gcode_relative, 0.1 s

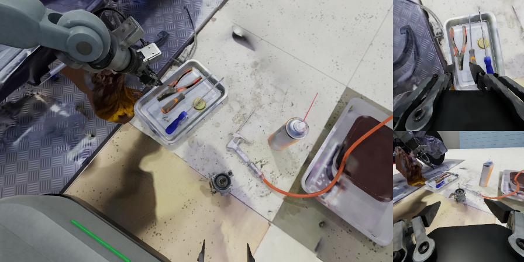R 172 -247 179, 82 39 -42, 43 -90 0, 101. L 475 152 128, 36 -17 -92, -43 -90 0, 33. Camera 220 -132 750, 26 14 -96, 50 -87 1

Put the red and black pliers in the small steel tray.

M2
